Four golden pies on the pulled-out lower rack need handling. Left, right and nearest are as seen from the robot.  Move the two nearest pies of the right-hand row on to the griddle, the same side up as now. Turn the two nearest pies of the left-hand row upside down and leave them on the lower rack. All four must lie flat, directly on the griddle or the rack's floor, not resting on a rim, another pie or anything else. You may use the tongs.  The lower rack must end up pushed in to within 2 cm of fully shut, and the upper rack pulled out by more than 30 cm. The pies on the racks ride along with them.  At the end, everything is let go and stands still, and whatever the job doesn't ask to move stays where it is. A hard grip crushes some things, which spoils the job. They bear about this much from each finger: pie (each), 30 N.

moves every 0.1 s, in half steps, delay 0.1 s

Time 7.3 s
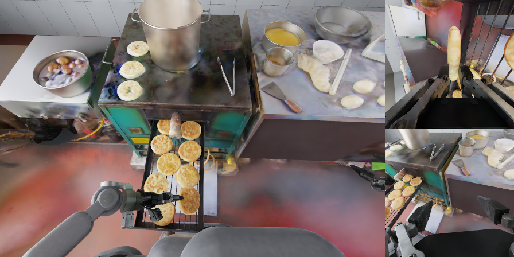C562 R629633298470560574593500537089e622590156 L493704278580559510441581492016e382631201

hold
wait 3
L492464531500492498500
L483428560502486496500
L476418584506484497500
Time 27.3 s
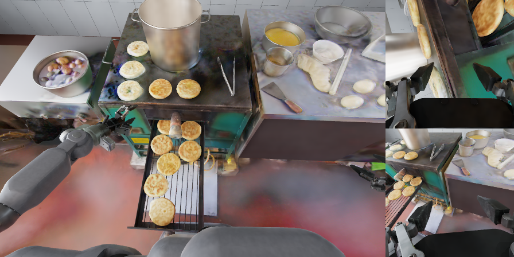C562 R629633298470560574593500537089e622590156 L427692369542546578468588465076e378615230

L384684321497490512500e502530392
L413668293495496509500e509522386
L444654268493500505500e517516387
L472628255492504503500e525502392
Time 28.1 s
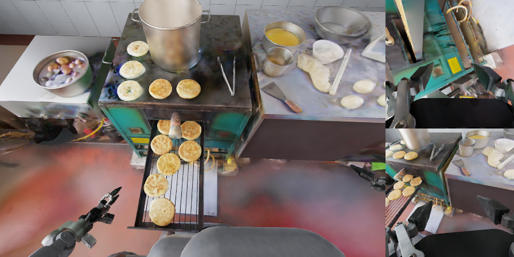C562 R629633298470560574593500537089e622590156 L414741279544553572461584463076e385618189

L560510298491508489500e538472432
L560498326491508487500e535474444
L552492361493506489500e529476457
L540490400495504491500e522482470
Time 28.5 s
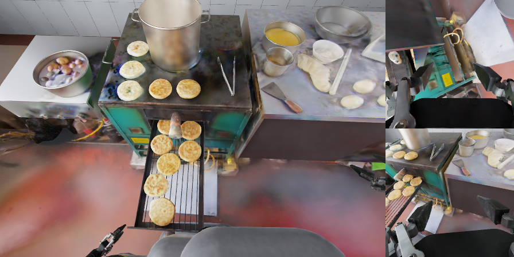C562 R629633298470560574593500537089e622590156 L427741244553552567466585461076e392613178

L525492442e514488482
L507496477e507494493
L501498494
hold
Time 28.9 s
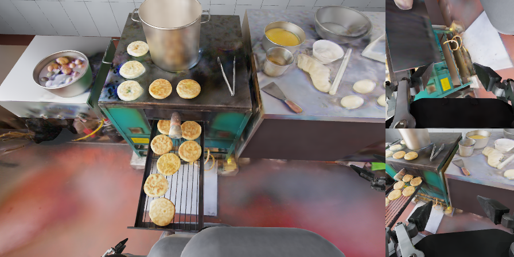C562 R629633298470560574593500537089e622590157 L429740237554552566467585459076e394611175

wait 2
R497502506e504500502
R488508519502498504500e515502512
R472516537503494508500e531506524
R453526555505490511500e548510538
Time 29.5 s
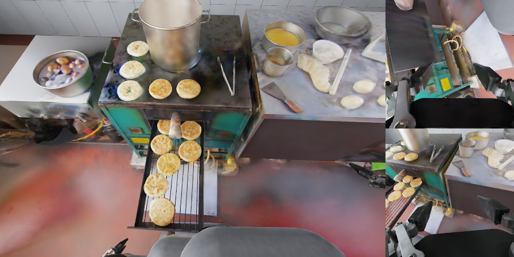C562 R628634301469558575593501538089e624590158 L429740237555552566467586460076e394611175

R437534571506490515500e561516551
R418544581506488521500e571520567
R399552587505488527500e579526584
R383558589503488530500e581534598
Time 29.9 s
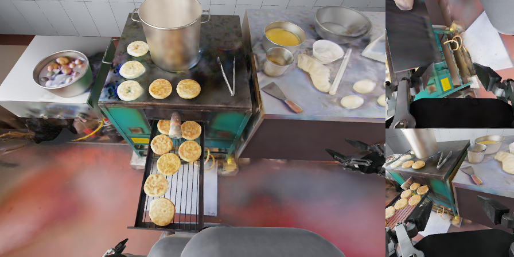C562 R614641318456548576589511544089e638595172 L429740236555552566467586460076e394611174

R365566585498488532500e580542612
R350572579494490534500e574548625
R335580568490492537500e565556636
R321588552483494538500e554566645
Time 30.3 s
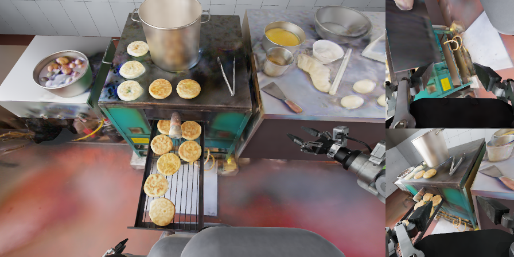C562 R587654336443537573582532547089e652604195 L429740236555552566467586460076e394611174

R309598530476494537500e541574652
R300602507470494535500e524580656
R297608483462494530500e506584658
R292608454459494525500e488586656
